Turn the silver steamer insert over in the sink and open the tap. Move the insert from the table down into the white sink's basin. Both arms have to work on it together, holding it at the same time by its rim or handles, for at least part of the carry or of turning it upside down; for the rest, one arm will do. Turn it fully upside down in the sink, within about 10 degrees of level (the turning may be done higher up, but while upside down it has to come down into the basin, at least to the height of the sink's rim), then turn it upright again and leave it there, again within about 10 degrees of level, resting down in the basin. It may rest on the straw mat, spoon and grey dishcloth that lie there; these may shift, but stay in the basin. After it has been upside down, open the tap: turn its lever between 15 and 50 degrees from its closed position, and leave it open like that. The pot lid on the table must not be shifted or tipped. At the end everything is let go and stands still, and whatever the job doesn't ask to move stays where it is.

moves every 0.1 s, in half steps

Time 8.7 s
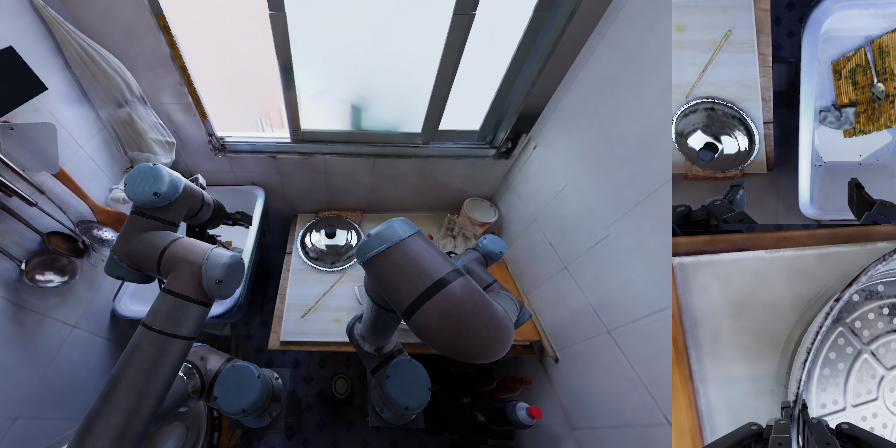C551 R597730355488599502402488515007 L421639364501589546400500502088

R498502500498500500491
R498496500500500504494
R498490500501500508494
R504474496501500510494
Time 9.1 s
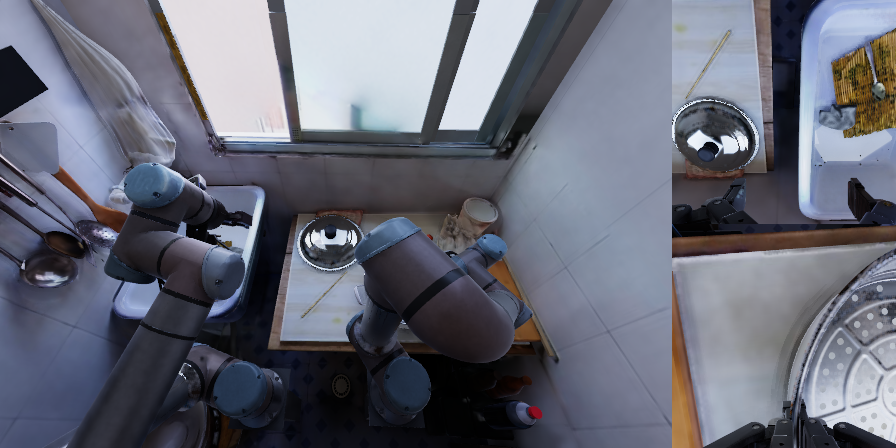C551 R597730354487599501402487515006 L421639364501589546400500502088

R511458491501500510494
R522426484501500508494
R528398479
R531368477
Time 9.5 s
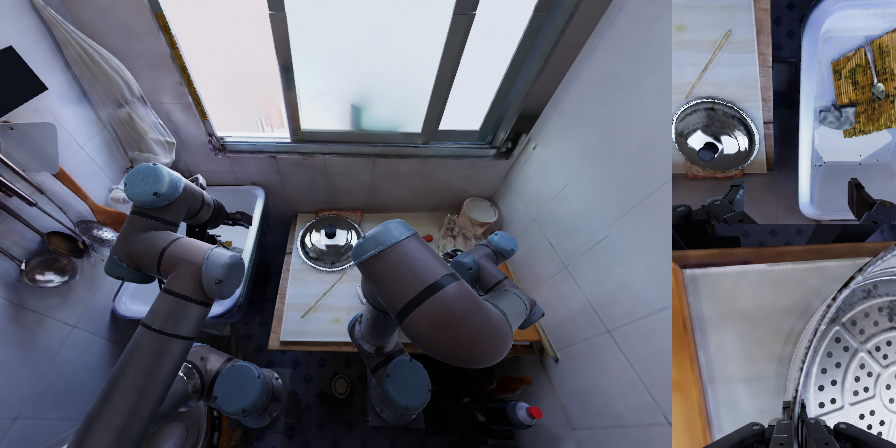C551 R599722353483599502403483515006 L421639364501589546400500502088

R531348477
R524342481
R518342486
R511380489
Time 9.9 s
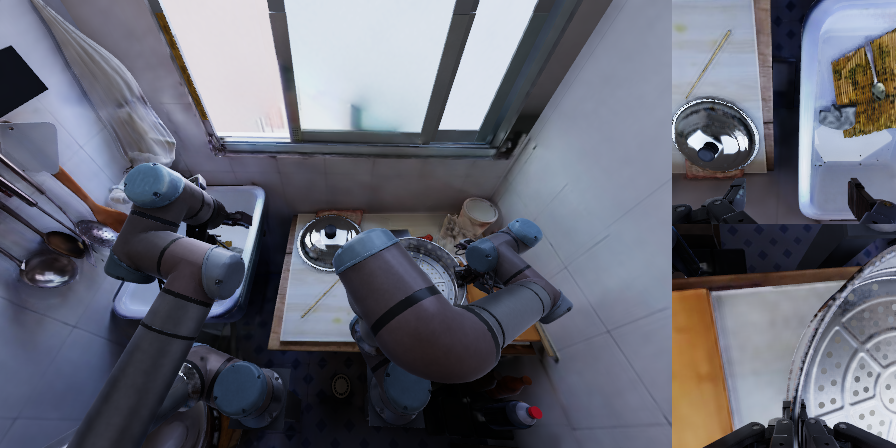C551 R602705351482598502403482515006 L421639364501589546400500502088

R507418495
R502452496
R502474498
R502486498
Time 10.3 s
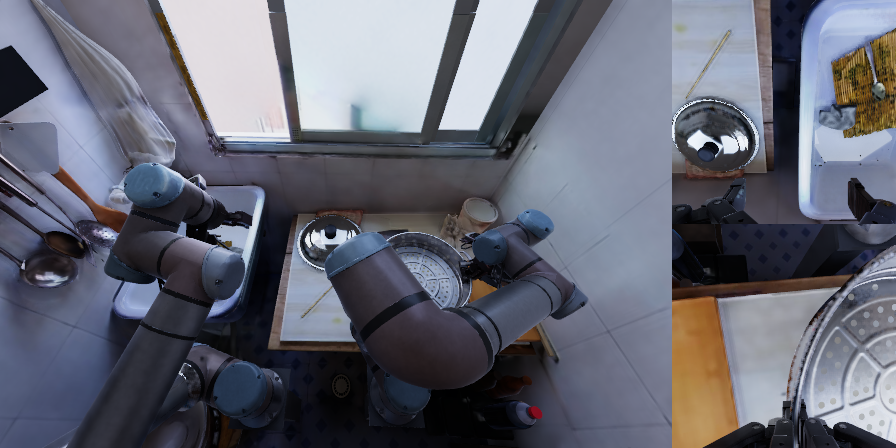C551 R603697350482598502403482515006 L421639364501589546400500502088

R502492500
R502496500
R500498500
hold
